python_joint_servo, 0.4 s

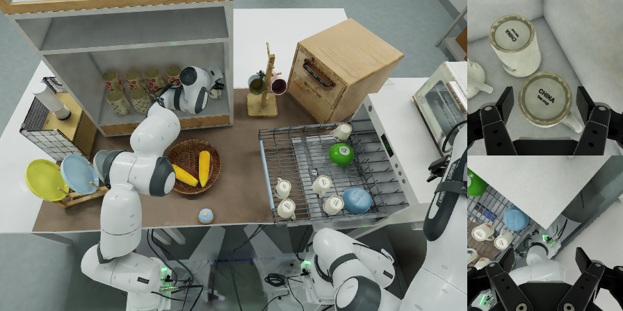R joints -34 -46 -10 -115 -9 69 4, 137 -585 431, -1 0 -100, -73 -68 1, 88. L joints -21 38 -2 -78 -2 156 2, 826 69 166, 60 -23 -77, -36 -93 1, 71. Camera -89 18 1090, 49 -2 -87, -5 -100 0
right.servo_j([-0.590, -0.809, -0.183, -2.012, -0.154, 1.200, 0.066])
right.gripper.move(0.088)
left.servo_j([-0.372, 0.660, -0.037, -1.354, -0.043, 2.717, 0.031])
left.gripper.move(0.071)

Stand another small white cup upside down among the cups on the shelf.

left.servo_j([-0.372, 0.469, -0.038, -1.630, -0.048, 2.798, 0.028])
left.gripper.move(0.070)
